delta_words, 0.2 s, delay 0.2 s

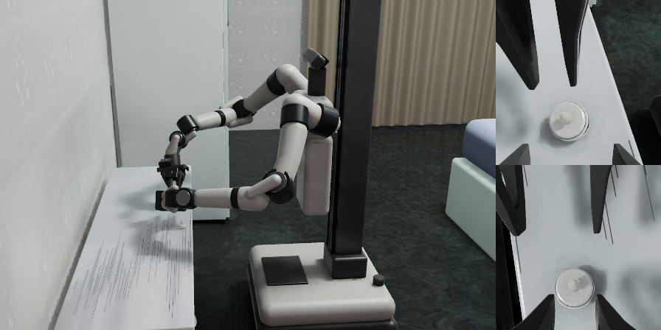R -257 763 1808, 10 85 -51, -98 16 7, 22. L -247 774 1750, 5 45 89, 100 0 -5, 44. Base. Camera 826, 0 34 94, 100 0 0

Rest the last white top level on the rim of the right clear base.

R right 1 down 8 near 3 open 1 L right 0 open 1 B500500500
